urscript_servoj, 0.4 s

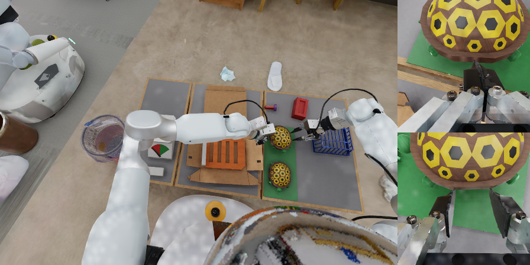R joints 9 39 -57 49 26 21 -79, 506 -344 304, -10 52 -85, 98 18 -1, 37. L joints -10 -76 70 -78 -66 27 5, 478 -226 303, 17 -66 -73, -97 -25 0, 0. Camera 129 67 1183, 36 6 -93, 14 -99 -1
servoj([0.1628, 0.6777, -0.9880, 0.8557, 0.4606, 0.3712, -1.3739]) # right
rq_move(156) # right
servoj([-0.1712, -1.3325, 1.2298, -1.3654, -1.1601, 0.4740, 0.0955]) # left
rq_move(255) # left

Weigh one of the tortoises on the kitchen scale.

servoj([0.2641, 0.6243, -1.0232, 1.1598, 0.5178, 0.1433, -1.3272]) # right
rq_move(159) # right
servoj([-0.3232, -1.1543, 1.2483, -1.5713, -1.2288, 0.5010, 0.1441]) # left
